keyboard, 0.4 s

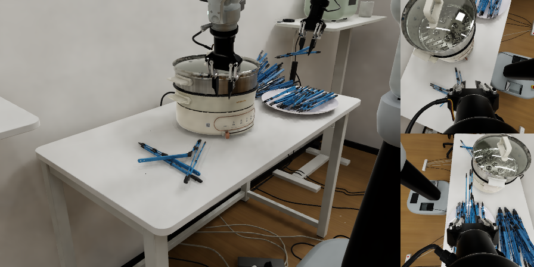R 390 254 1337, -25 93 -26, -75 -2 66, 32. L 64 292 926, 4 97 24, 91 6 -40, 33. Camera 483, 0 40 92, 100 0 0

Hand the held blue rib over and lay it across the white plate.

R> d15 f45 w30 k1 l1 x32 L> a19 f29 s15 k1 q3 l1
